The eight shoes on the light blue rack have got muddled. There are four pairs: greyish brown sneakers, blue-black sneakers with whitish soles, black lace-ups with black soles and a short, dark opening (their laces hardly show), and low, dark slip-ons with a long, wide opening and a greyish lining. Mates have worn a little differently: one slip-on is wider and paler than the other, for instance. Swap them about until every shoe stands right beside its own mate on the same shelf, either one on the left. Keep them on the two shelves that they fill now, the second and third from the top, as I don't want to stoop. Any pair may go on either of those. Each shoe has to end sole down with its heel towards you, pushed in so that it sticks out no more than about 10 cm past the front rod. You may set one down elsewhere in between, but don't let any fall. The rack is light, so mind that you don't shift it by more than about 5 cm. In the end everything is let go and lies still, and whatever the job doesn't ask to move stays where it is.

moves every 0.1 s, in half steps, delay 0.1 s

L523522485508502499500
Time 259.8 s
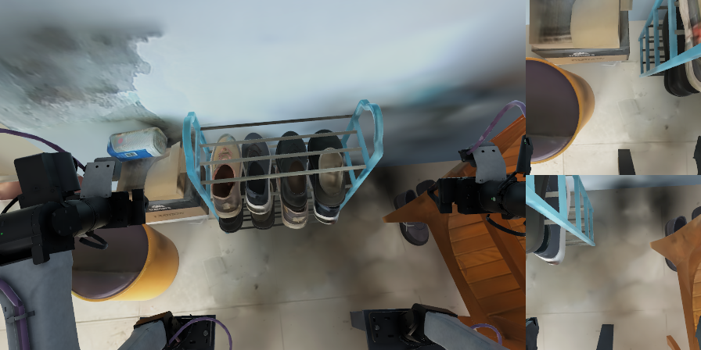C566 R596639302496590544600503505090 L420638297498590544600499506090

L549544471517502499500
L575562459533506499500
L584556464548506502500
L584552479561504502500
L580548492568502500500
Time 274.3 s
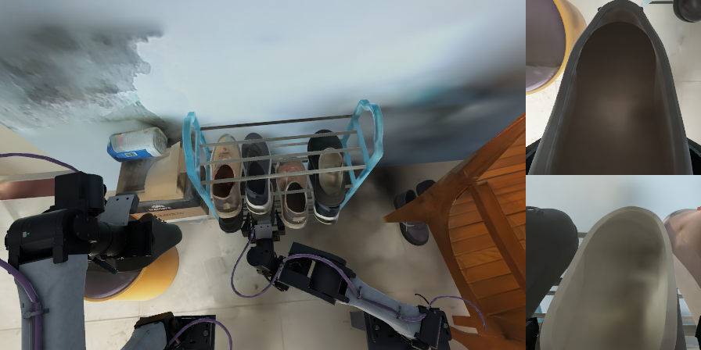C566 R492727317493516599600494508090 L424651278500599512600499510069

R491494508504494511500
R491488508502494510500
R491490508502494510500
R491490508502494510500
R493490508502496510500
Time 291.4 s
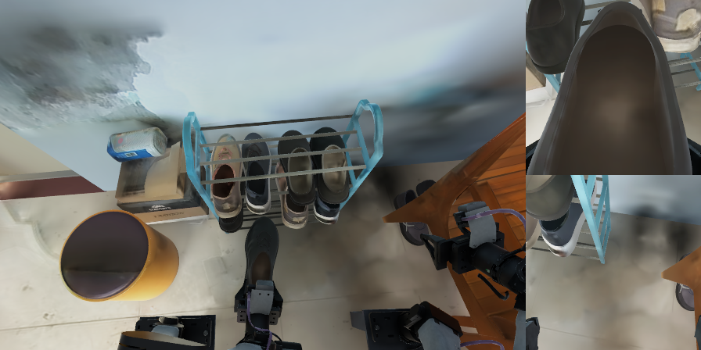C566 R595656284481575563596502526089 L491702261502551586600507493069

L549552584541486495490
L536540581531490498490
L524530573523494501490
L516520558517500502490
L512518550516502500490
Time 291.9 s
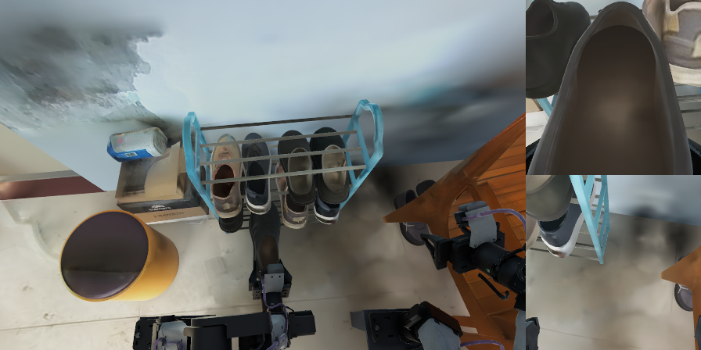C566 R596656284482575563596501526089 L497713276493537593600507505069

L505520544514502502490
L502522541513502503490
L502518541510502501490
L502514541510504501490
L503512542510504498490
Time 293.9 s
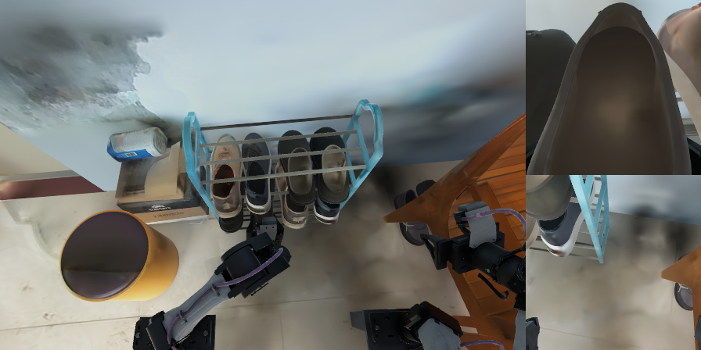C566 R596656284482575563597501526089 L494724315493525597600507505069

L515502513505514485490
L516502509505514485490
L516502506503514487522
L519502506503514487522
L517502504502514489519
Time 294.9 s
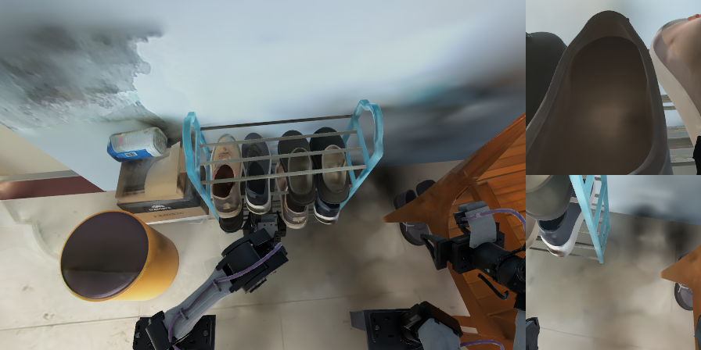C566 R596656284482575563597501526089 L494724317498522597600501502089

L507502501
L506502500
L506500500
L504500501
L504500501
L504500501
L503500500
L504500501
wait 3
L500486479501496493500
L498474456500492487500
L498464419499490483500
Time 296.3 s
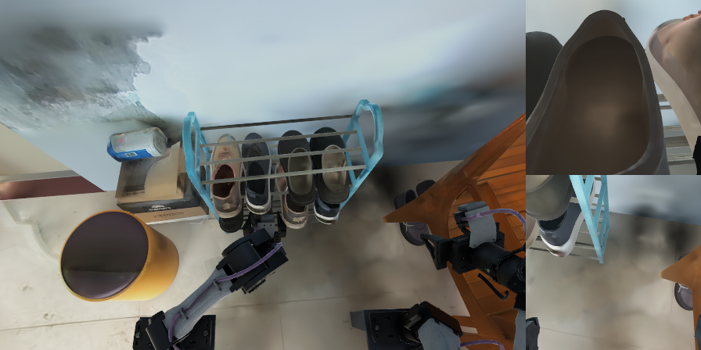C566 R596656284482575563597501526089 L495725316500523597600499500089

L503448392498486480500
L496414394502482483500
L483392406502480491500
L462370433505476504500
L450364454505476515500
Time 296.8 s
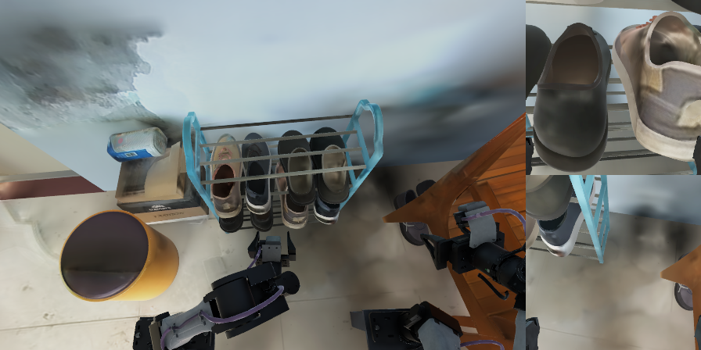C566 R596656284482575563597501526089 L502711296508526596599487496089

L437376475505476528500
L432392487503480539500
L434418504503482539500
L443430520505482531500
L456454518506484524500
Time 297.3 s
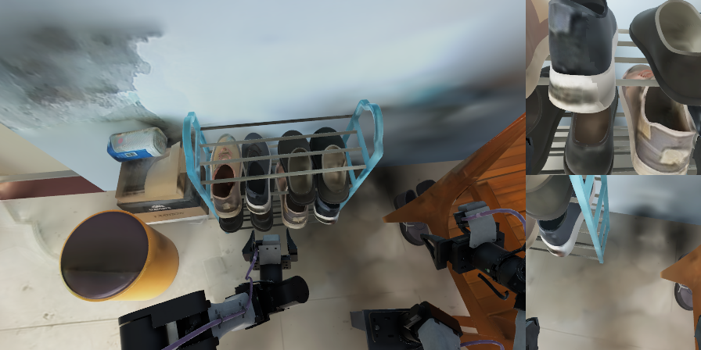C566 R596656284482575563597501526089 L498687293501526597600491501089

L463472513506486518500
L475480502507490514500
L477480502508490509500
L477478502508490507500
L477478502508488507500
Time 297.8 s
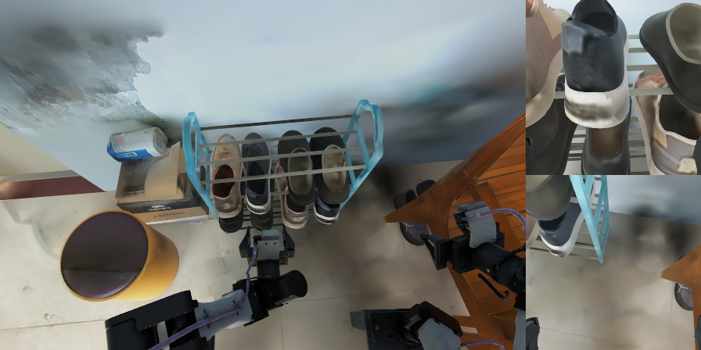C566 R596656284482575563597501526089 L496685294498526596600498503089

L480480502507490504500
L485484503506492502500
L490490502504494501500
L494496500
hold
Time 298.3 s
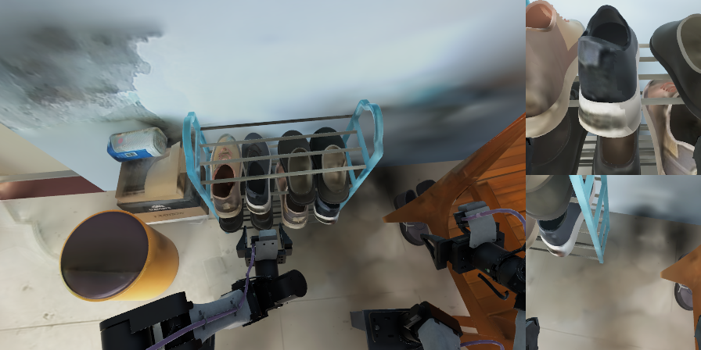C566 R596656284482575563597501526089 L493682295493523597600500507089

hold
hold
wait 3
L504510517498508509500
L505520534496514520500
L505522565498516514500
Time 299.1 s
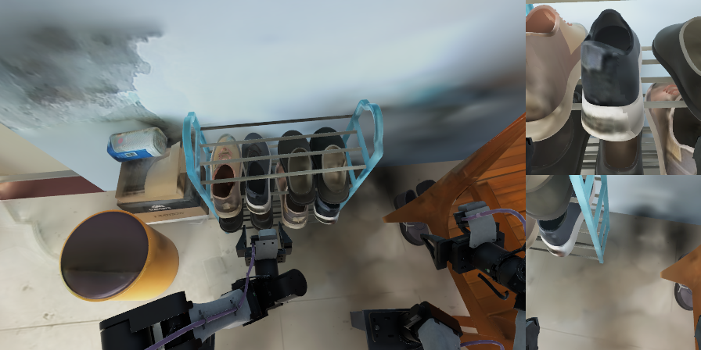C566 R596656284482575563597501526089 L493681296492522597600501508089

L506524582500516506500
L509514587504514495500
L515502584506514490500
L520496575506512490500
L521494571506512490500
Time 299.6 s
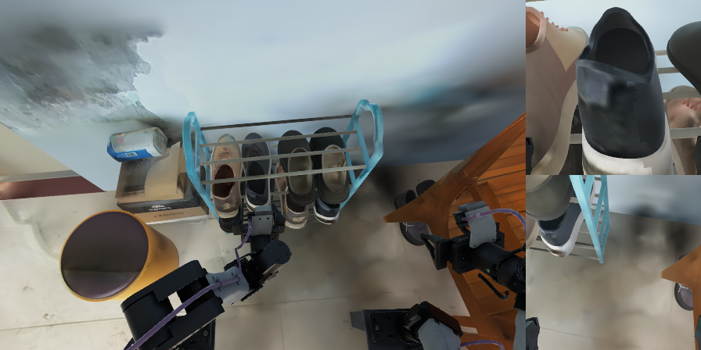C566 R596656284482575563597501526089 L490685312491522597600505508089

L519502558505510491500
L514512549502510494500
L513518534501508496500
L511518528501506496500
L513514516503506497500
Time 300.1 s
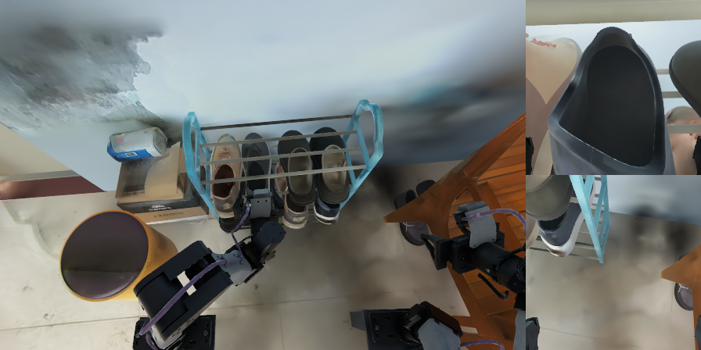C566 R596656284482575563597501526089 L490686323492520598600501508089

L512510508503508497500
L510508503501508498500
L509506502501508498500
L509508502500506500500
L507510501498506499500
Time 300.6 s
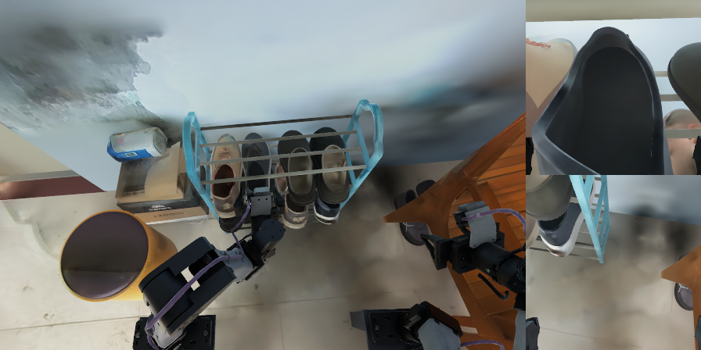C566 R596656284482575563597501526089 L490686324492519598600500508089

L506510500
L504506501
L501504498
hold
hold
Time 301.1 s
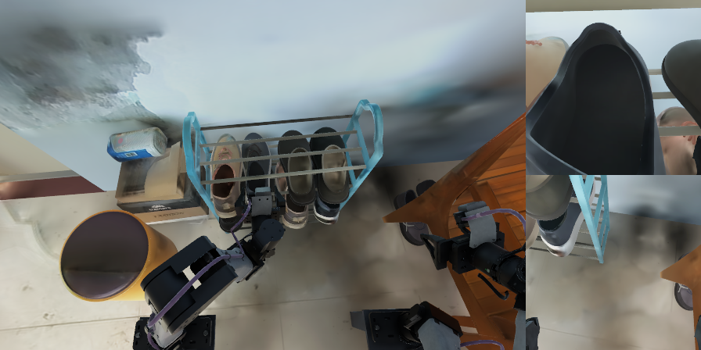C566 R596656284482575563597501526089 L491687325495520598600499505089

L498504499
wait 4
L498500499500500500460
L498502499500500500460
L501502498500500500460
L504500498500502500460
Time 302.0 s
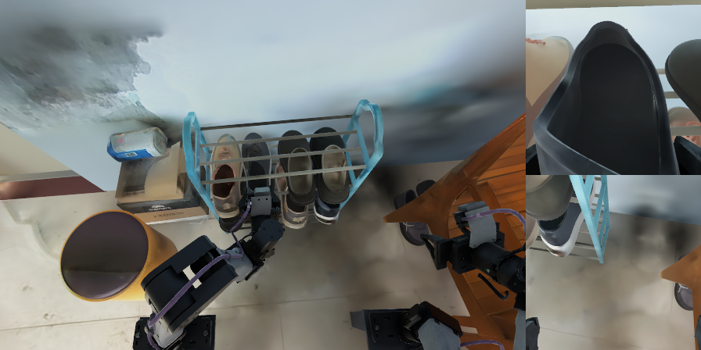C566 R596656284482575563597501526089 L491687325494520598600500506065

L503500500500502500460
L503500500500502500460
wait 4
L495486490501496498490
L491470479503492497490
L488470450502488494490
L488470419505486491490
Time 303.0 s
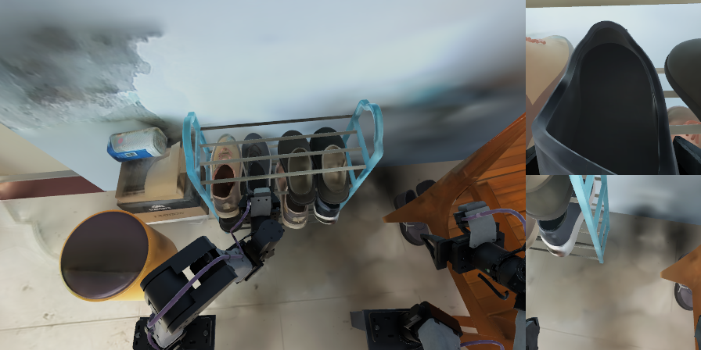C566 R596656284482575563597501526089 L491687323494520598600500506064

L501468403506486490490
L511464404509484487490
L515458421506486484490
L511454435503486484490
L498446451502486486490
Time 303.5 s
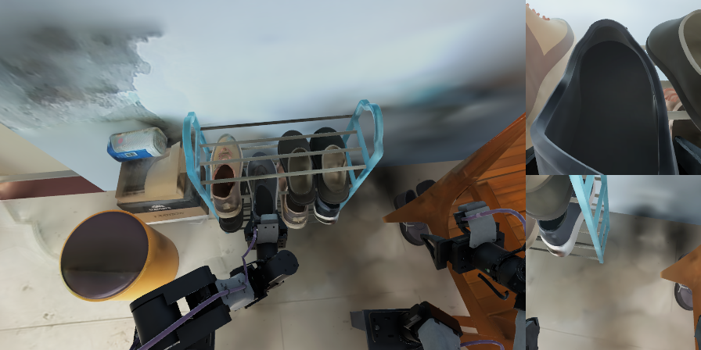C566 R596656284482575563597501526089 L496687305496523597600499504064

L495442459502486489490
R484528497500516506500 L493440462502486489490
R467556495499532510500 L489436464503486490490
R451572502509536508500 L484434463502488491490
R456564518521540503500 L483432462502488491490
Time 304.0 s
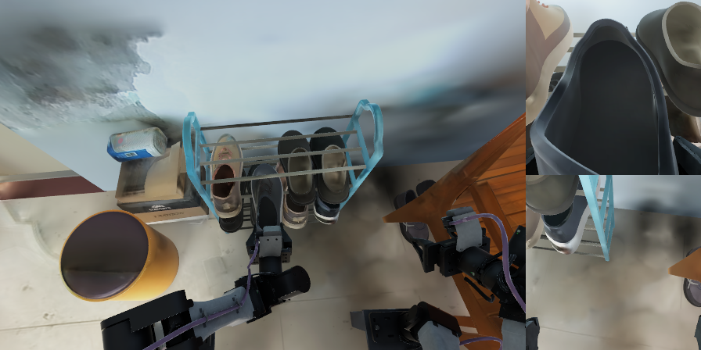C566 R590663282481576562597504524089 L498684295499530595600496503064

R464548535533540499500 L483430462504490493490
R471536546538542499500 L484430463504490493490
R467528551544540501500 L483428464502492494490
R461524551548540502500 L483424464500492494490
R446528548550536506500 L482420463498494493490
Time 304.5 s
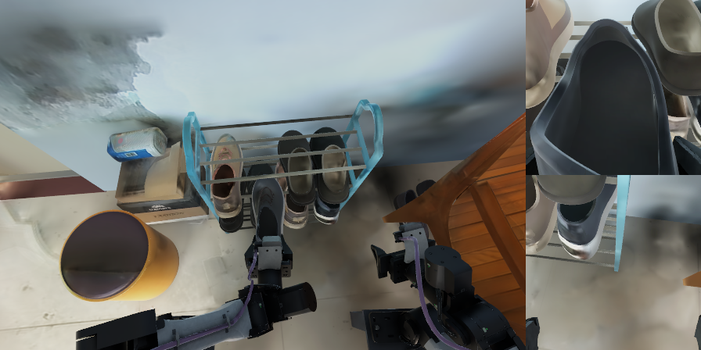C566 R574680282484569570597499523089 L498679286501538593600495501064

R430528548552532510500 L481418460497494495490
R428522547549528513500 L477420454495496496490
R427510545548524518500 L474422451494498498490
R424490548549522526500 L466424442490500499490
R418482546549520532500 L461422438487502497490
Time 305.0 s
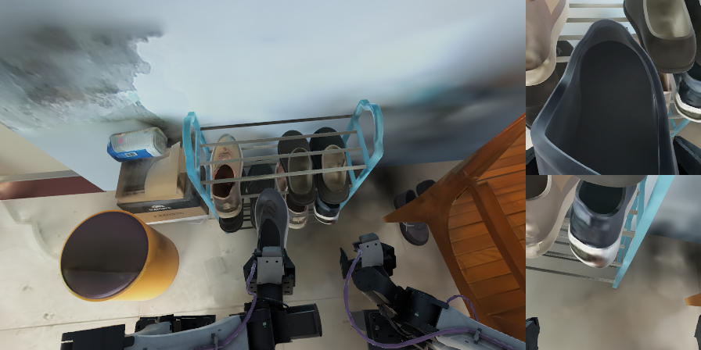C566 R559698284491560580597486521089 L498672275505549587600492498064

R417482542547518535500 L453414420476504503490
R416484536545516536500 L443408406468508510490
R411488537545516536500 L391410430461508521490
R398490536547516535500 L334420466457508534490
R386498534548516536500 L294434516459506536490
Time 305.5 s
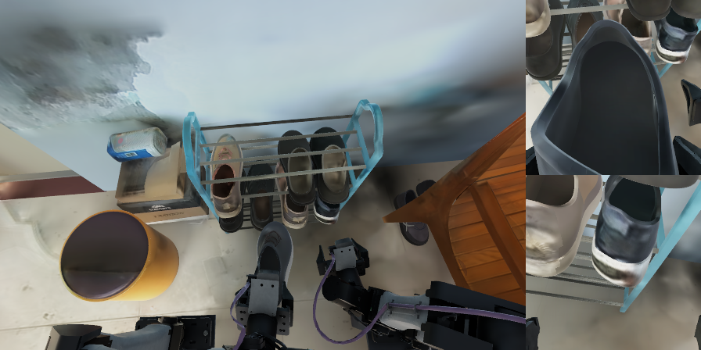C566 R546708287493547588597483517089 L494661257514570570599490491064

R386506529547516535500 L288442542460510537490
R401510523538514535500 L319456545467514527490
R416508518531512532500 L354468535470520519490
R454494513523510525500 L394474528477524512490
R482486508517508514500 L417472529482524503490
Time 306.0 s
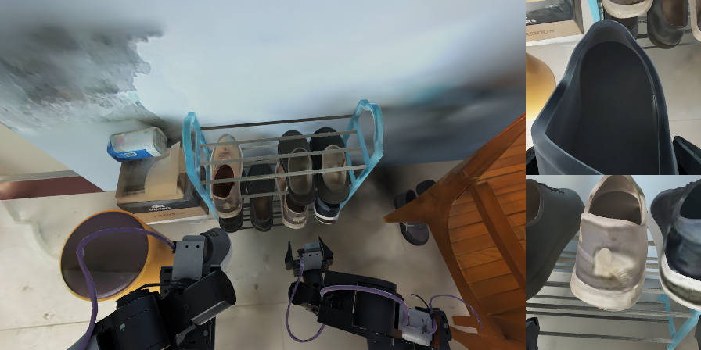C566 R524715291489529595599495513089 L458655266501588547600499501064

R505482504512508508500 L427470532487524500490
R509486502509508502500 L431466538491524495490
R510492501507508498500 L421466546493520496490
R510494501507506498500 L410468552491516498490
R508496499504506498500 L411474545489506501490
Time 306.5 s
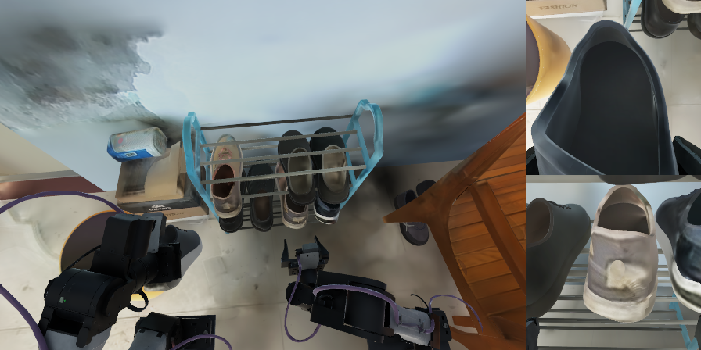C566 R522714292489524597599500511089 L437654273500595532600497507064

R506498500 L416478533489498501490
L453476515
L483472501504506501490
L501472493506508502490
L505472491507506501490
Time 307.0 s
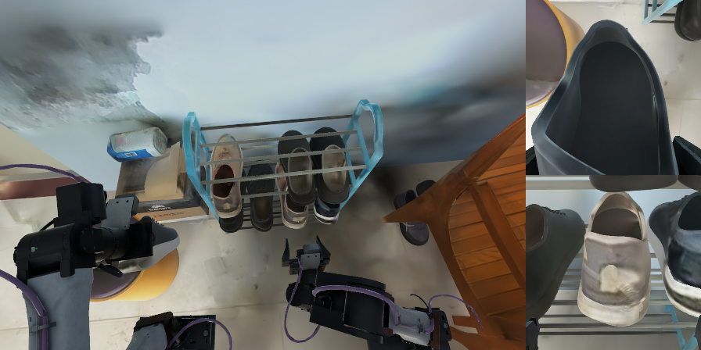C566 R523713292492522597600499509089 L423655280499598521599498512064

L504472493509504502490
L502472494509502502490
R496500499 L501476496509500502490
R496500499 L501484496
R497498500 L500494497
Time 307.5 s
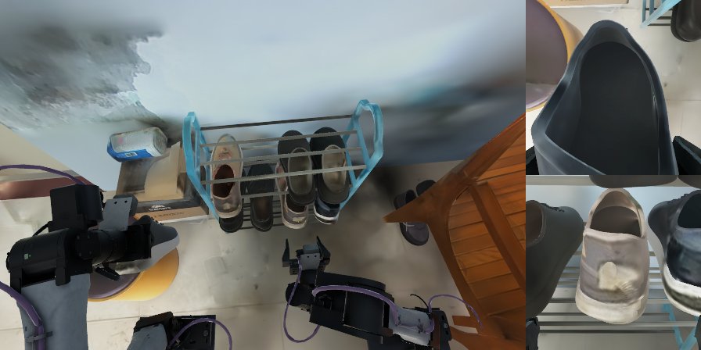C566 R523714292492522597600498509089 L424652279499597524599499510064

hold
hold
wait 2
R489504528498496496500
R480510554495492493500
R476508580497492495500
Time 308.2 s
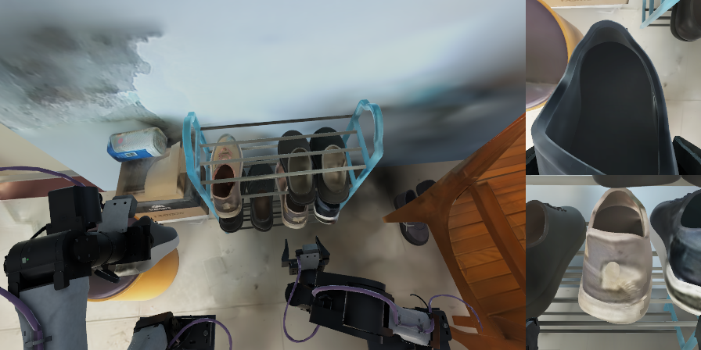C566 R522714293491523597600499509089 L424651279499597525599499510064

R478512590497492495500
R482512582500490494500
R482510577501490496500
R482512567503492497500
R485512561501492498500
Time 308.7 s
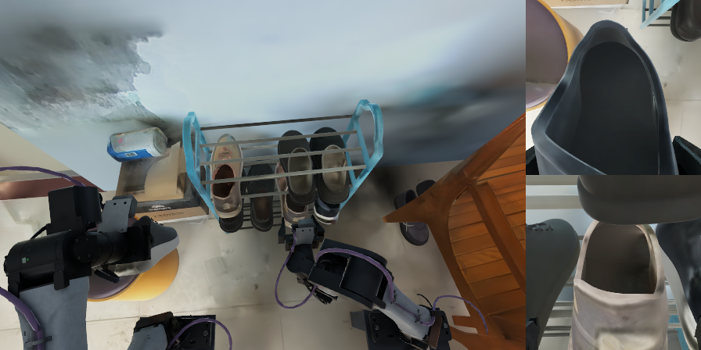C566 R521714311493524597600500507089 L424651279499597525599499510064

R487514549501492498500
R492516543501494498500
R494520532
R495522525503496497500
R495516515
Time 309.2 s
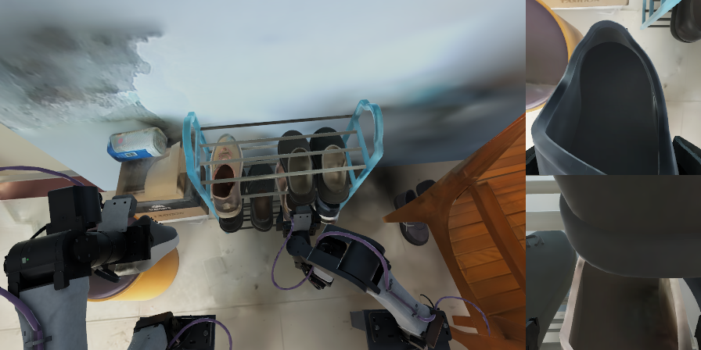C566 R520716320493523597600501507089 L424651279499597525599499510064

R496512507
R496506505
R497504503
R497504503
R497504503
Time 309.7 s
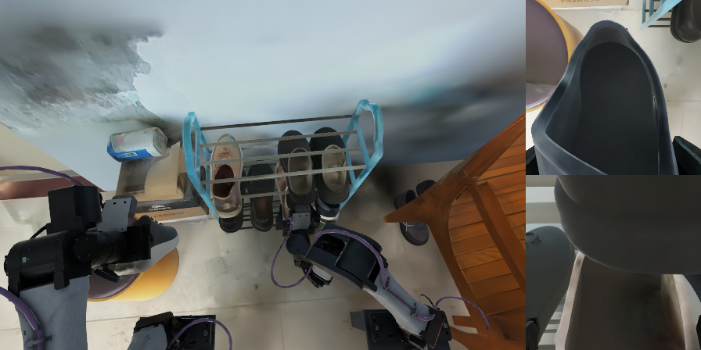C566 R520718321493522597600500507089 L424651279499597525599499510063

R497504503
R497502503
hold
hold
hold
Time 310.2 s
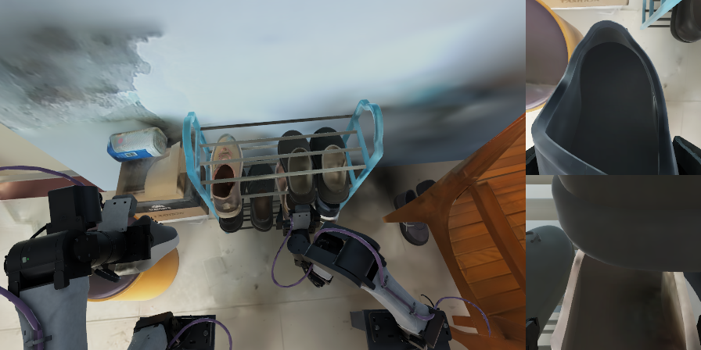C566 R520718322492522597600499508089 L424651279499597525599499510063

hold
R497500500499500502460
R498500499499500502460
R496500499499500502460
R498500499499500502460
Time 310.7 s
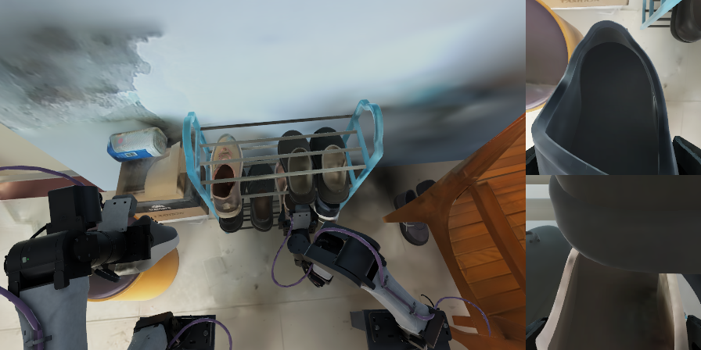C566 R520718322493522597600499508076 L424651279499597525599499510063

R500500500499500502460
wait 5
R506490487500506503490
R514478475503510505490
R518478445503516505490
R519480416505518507490
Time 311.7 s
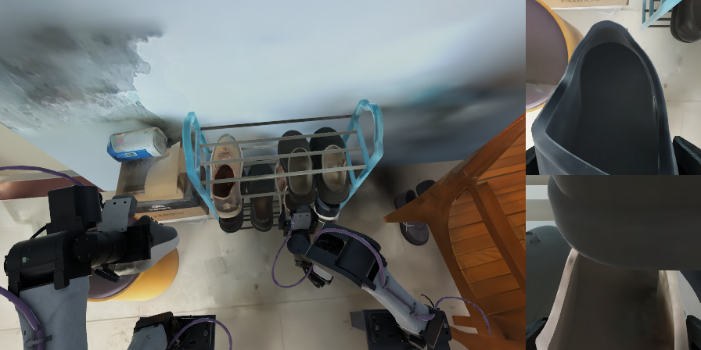C566 R520718320493523597600500507075 L424651279499597525599499510063

R521474402506518508490
R525468403508516509490
R531458408510516513490
R533448412511518518490
R530442423511520518490
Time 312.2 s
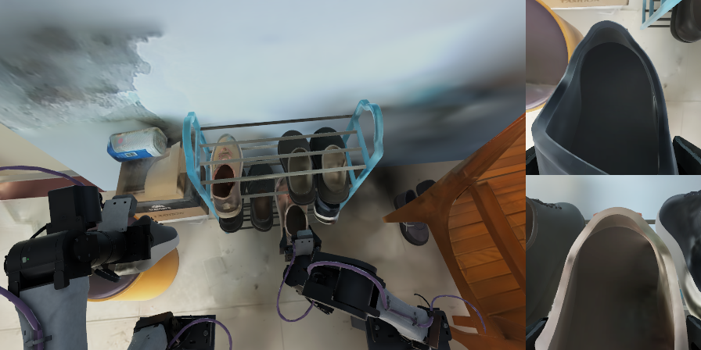C566 R521718300491525596600500509075 L424651279499597525599499510063

R526440433513520516490
R527444444512520513490
R535454451512518508490
R542460457513516500490
R544460464514516499490
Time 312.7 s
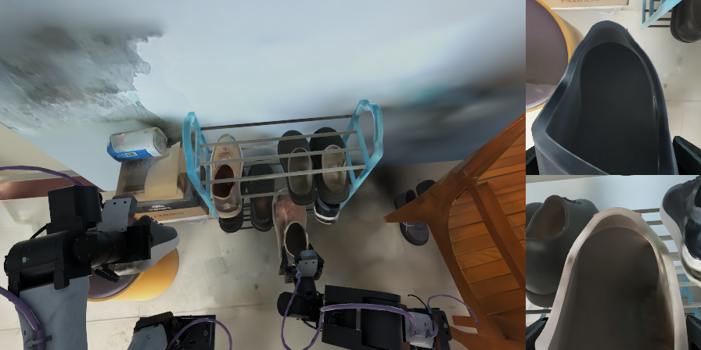C566 R519713285488528595599509510075 L424651279499597525599499510063

R542456470513514498490
R541450474513512498490
R540444471510508495490
R540444469507504492490
R546442465500498487490
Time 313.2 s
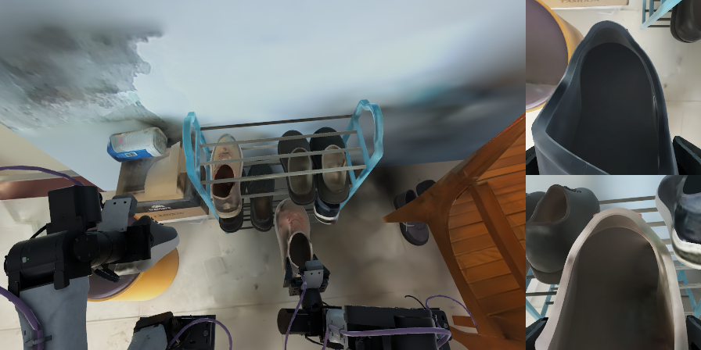C566 R521710277487533593599510511075 L424651279499597525599499510063

R550444464495492485490
R554440462487488481490
R551438462483484480490
R558422463477484483490
R568412464472484487490
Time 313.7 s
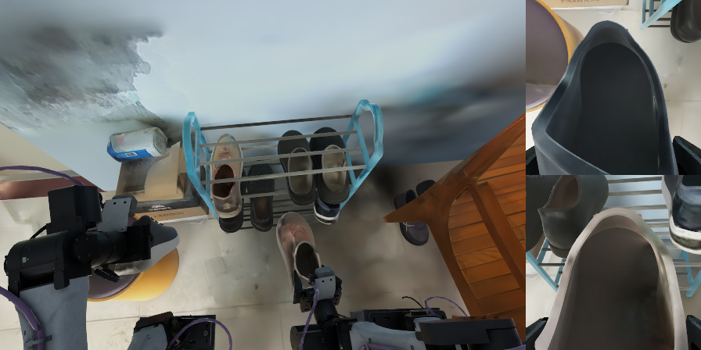C566 R525701267478549584598512518075 L424651279499597525599499510063

R559414450489490485490
R545426433506494481490
R495410441522490471490
R461374466531490474490
R436342495538490477490
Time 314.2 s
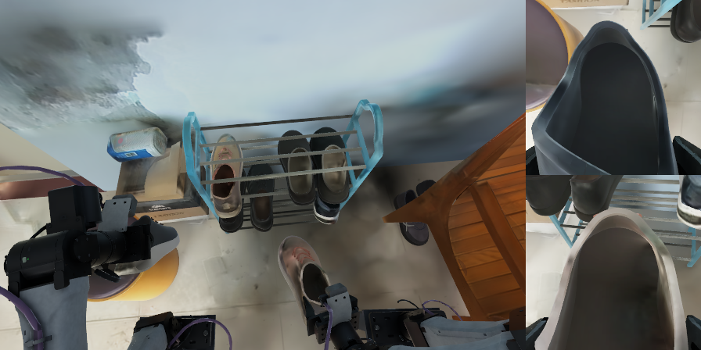C566 R527686251471562573595511529075 L424651279499597525599499510063

R425330507543484474490
R438352544546480468490
R451372579547480467490
R471408607543492484490
R480430612536500504490
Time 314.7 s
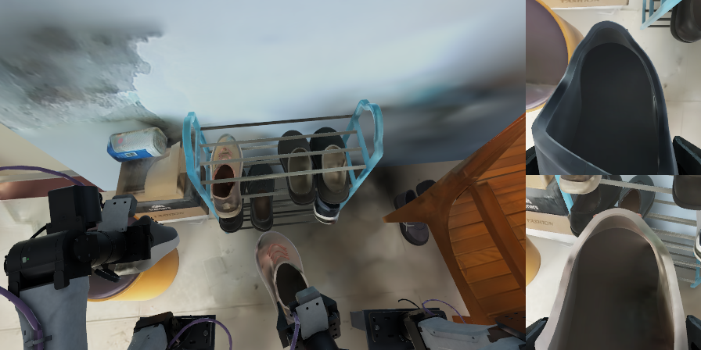C566 R511664252471560574593501536075 L424651279499597525599499510063

R485440576531500513490
R488446545526500512490
R489450522523498510490
R494456516523500507490
R498458517522502505490
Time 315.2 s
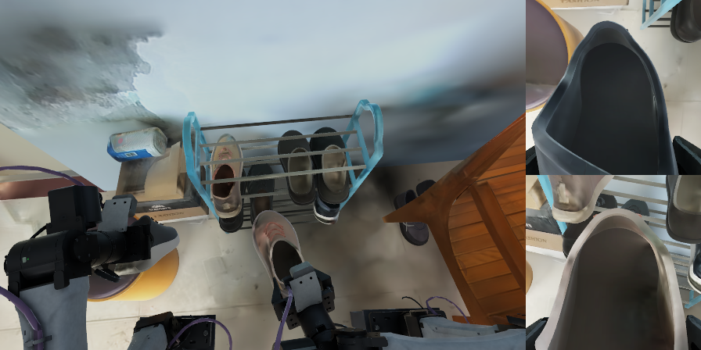C566 R509661262470556577593500536075 L424651279499597525599499510063

R501460517522504505490
R504460517520504507490
R507464516519506506490
R508472515517506504490
R507482511511506502490
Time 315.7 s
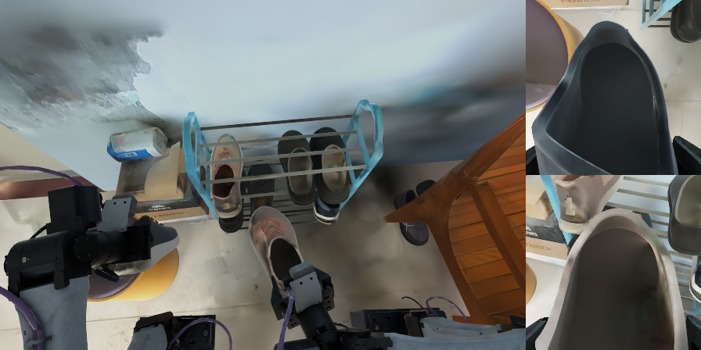C566 R508658263468552579593501537075 L424651279499597525599499510063

R503492508508504499490
R502496504
hold
hold
hold
